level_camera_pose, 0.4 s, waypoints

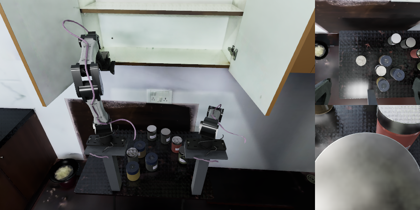R 203 1044 849, -60 59 54, 68 2 74, 77. L -297 446 938, 6 87 49, 100 -4 -5, 90. Camera 1141, 0 58 81, 100 0 0
R551761462440559554568502574077 L426611484506587549600496495090

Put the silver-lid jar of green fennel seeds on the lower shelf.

R547721470433555550560500580036 L439633488528578555595485473090
